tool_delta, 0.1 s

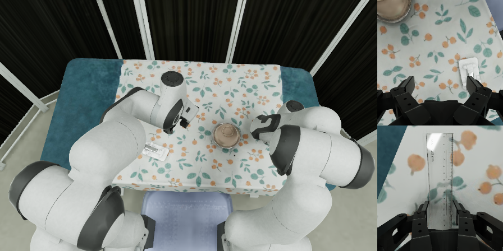R 405 1125 457, 0 100 1, -88 1 -48, 35. L -48 941 452, 0 100 1, -56 1 -83, 82. Camera 1144, 0 90 43, 100 0 0

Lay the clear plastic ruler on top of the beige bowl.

R501501496499500501486 L500511498499500502500
